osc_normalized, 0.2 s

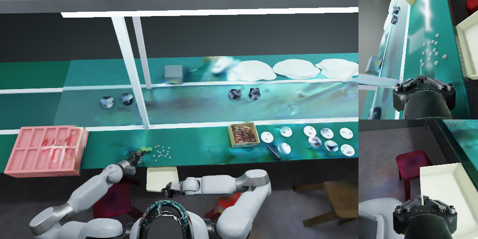R 258 63 -50, 10 61 -79, 99 -16 1, 6. L 499 162 56, 65 -50 -57, -67 -3 -74, 1. Camera 8 -25 1345, 49 -3 -87, -4 -100 1

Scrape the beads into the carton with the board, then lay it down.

[0.023, -0.002, -0.001, -0.001, 0.004, 0.002, 1.00, 0.083, -0.120, 0.028, -0.012, 0.152, 0.007, 1.00]
